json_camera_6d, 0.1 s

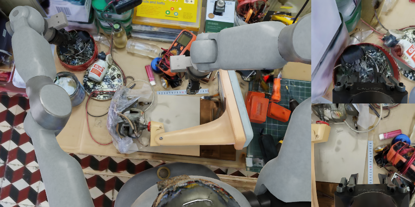R 110 -62 1140, -9 23 97, -5 -97 23, 49. L -303 -211 1279, 29 12 95, 32 92 -21, 34. Camera 1234, 0 -22 -97
{"right": {"position": [0.110, -0.062, 1.140], "rotation": [-0.995, 0.029, -0.098, -0.051, -0.972, 0.227], "gripper": 0.049}, "left": {"position": [-0.303, -0.211, 1.279], "rotation": [0.901, -0.365, -0.233, 0.319, 0.923, -0.214], "gripper": 0.034}}

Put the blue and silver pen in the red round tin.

{"right": {"position": [0.110, -0.062, 1.140], "rotation": [-0.995, 0.028, -0.099, -0.050, -0.972, 0.229], "gripper": 0.050}, "left": {"position": [-0.314, -0.219, 1.234], "rotation": [0.900, -0.368, -0.234, 0.322, 0.923, -0.211], "gripper": 0.035}}
